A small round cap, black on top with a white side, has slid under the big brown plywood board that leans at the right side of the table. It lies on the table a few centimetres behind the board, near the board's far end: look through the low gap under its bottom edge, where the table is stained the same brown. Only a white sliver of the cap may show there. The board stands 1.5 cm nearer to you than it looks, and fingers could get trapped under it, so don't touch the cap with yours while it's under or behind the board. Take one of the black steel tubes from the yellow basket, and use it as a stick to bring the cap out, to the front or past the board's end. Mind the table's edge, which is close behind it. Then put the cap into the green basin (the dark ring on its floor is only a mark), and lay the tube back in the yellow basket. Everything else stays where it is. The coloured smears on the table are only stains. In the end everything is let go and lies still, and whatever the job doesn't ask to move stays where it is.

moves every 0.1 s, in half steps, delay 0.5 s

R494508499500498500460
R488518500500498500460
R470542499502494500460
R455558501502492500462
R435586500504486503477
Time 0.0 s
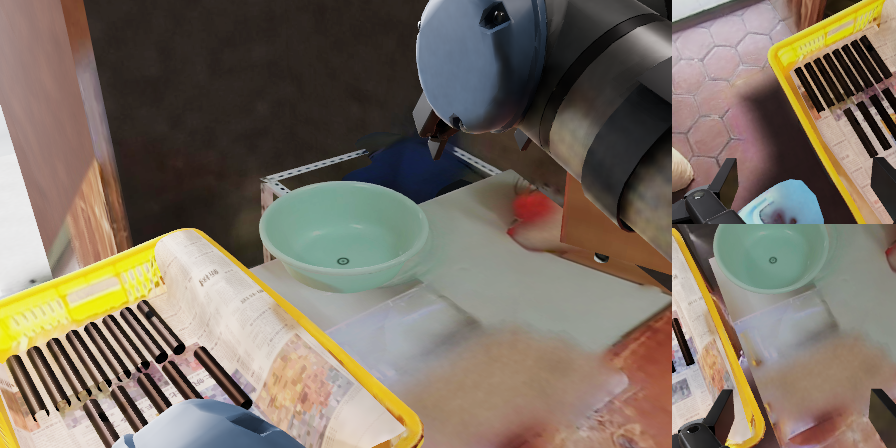C533 R537573395491587548598499521087 L385576362492589545598499520088

R425602501504484503487
R415618499504482503500
R413618499502482502500
R413620501502480502500
R413620501504480503500
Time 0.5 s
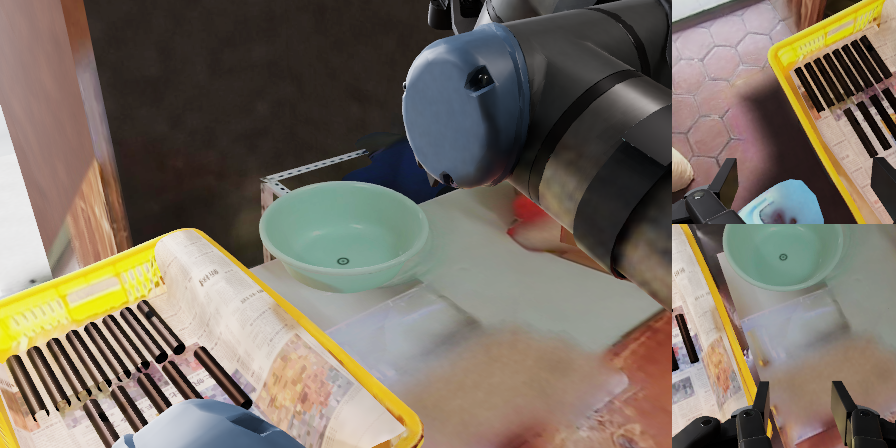C533 R530581395488587549597499525037 L385576362492589545598499520088

R411622501504480501500
R411622499504482501500
R411622499502482500500
R413622499504482503500
R415620499504480503500
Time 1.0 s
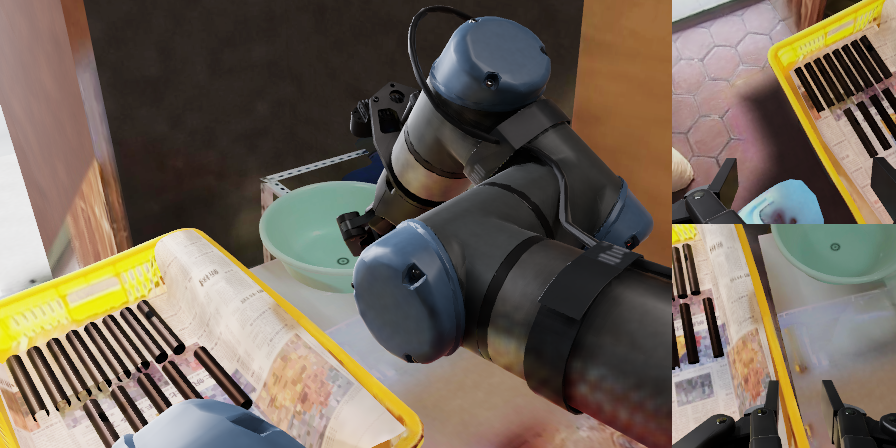C533 R509610395478585548591501541030 L385576362492589545598499520088

R415618499504480503500
R427600499502484500500
R439584499502488500500
R462556498500492500500
R476538500500494500500
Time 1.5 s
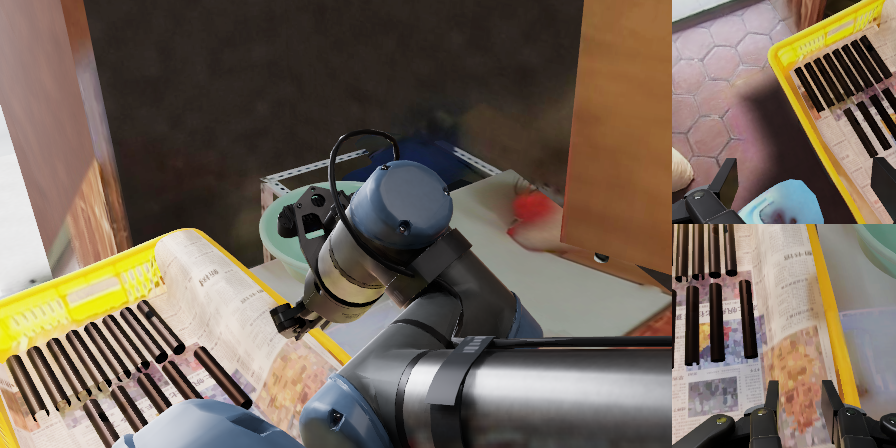C533 R489637396469583547584500554030 L385576362492589545598499520088

R490516499
R496506501
hold
hold
hold
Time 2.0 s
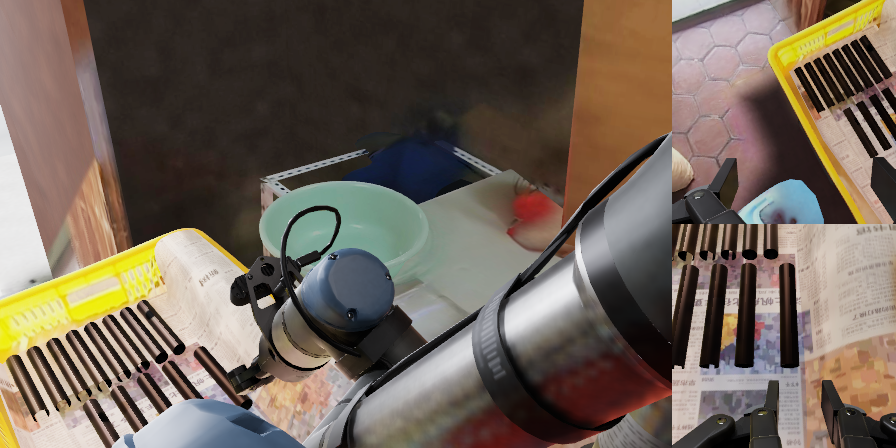C533 R477654395465582545579500561030 L385576362492589545598499520088

hold
R495508505
R490518511
R480540523
R473556532
R470566538
R470564538
R477554529
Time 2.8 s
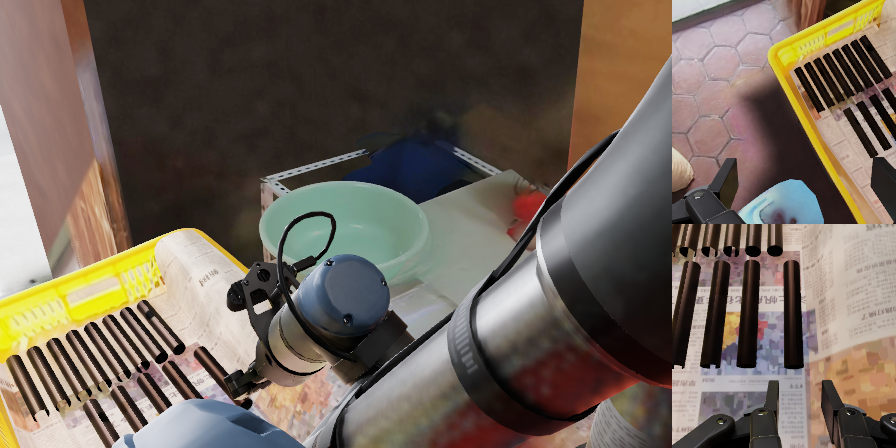C533 R475656396464582545578500562030 L385576362492589545598499520088

R483544522
R490532513
R492526513
R497516506500500500469
R497508504500500500469
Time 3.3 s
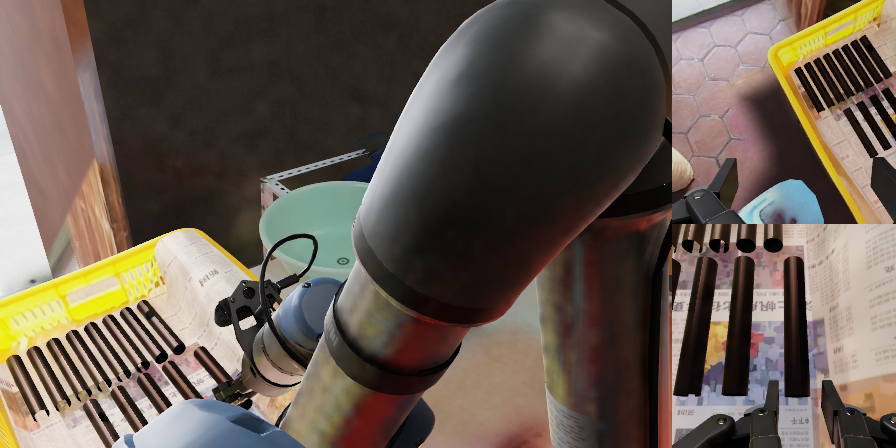C533 R469670404464582545578500562030 L385576362492589545598499520088

R500502500500500500472
R500502500500500500479
R500502498500500500479
R500502498500500498479
hold
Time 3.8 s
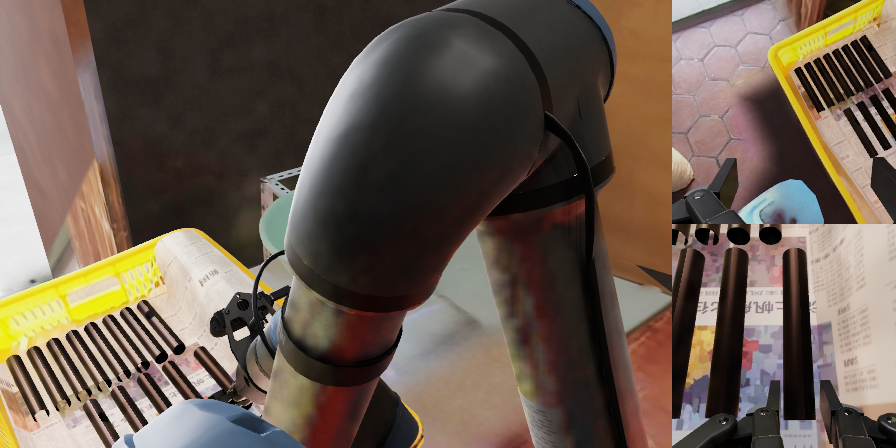C533 R467675406464582545578500562021 L385576362492589545598499520088

hold
R502488498
R502476498
R504440503
R507416505
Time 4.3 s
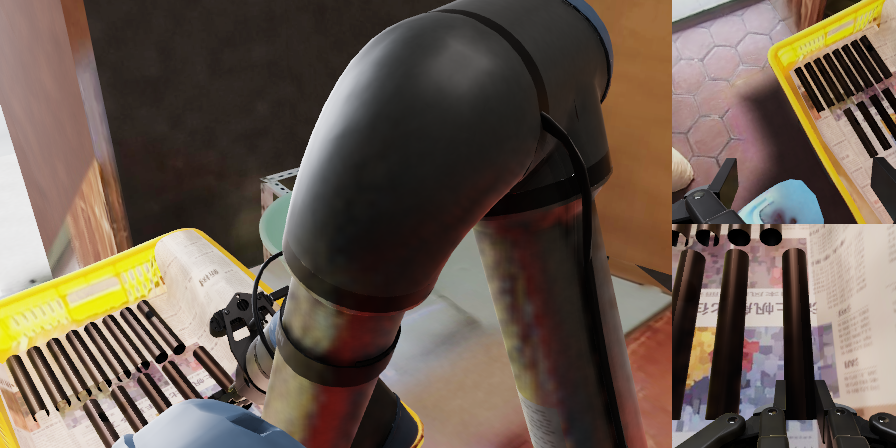C533 R467675406465582545578500562021 L385576362492589545598499520088

R530388527
R554382543
R586388560500504502490
R602400562502508502490
R629436558502518502490
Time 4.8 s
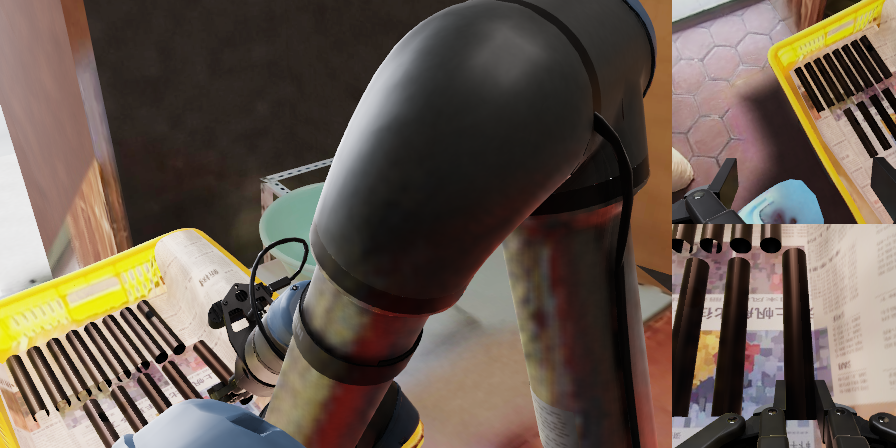C533 R468666407465582545578500562021 L385576362492589545598499520088

R642460550502524500490
R654488539502530500490
R654494536502530500490
R655500534502532500490
R656498536502532500490
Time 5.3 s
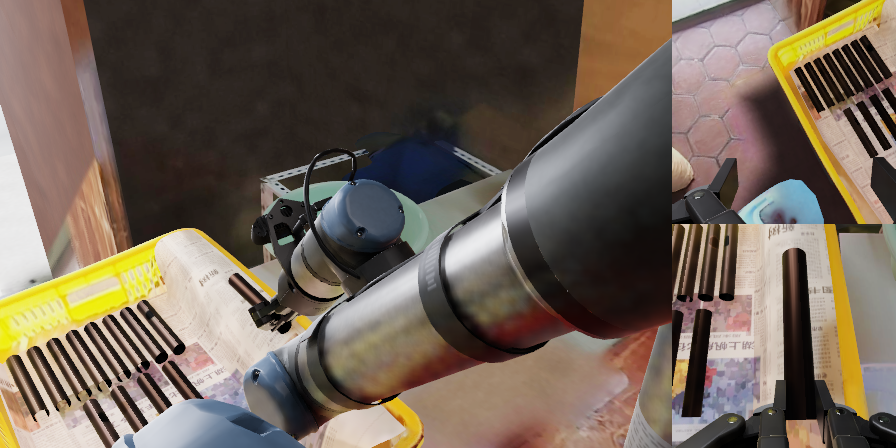C533 R487643419466582547581500558021 L385576362492589545598499520088

R656500536502534500490
R656500536502532500490
R654500536502532500490
R656498536502532500490
R654500536502532500490
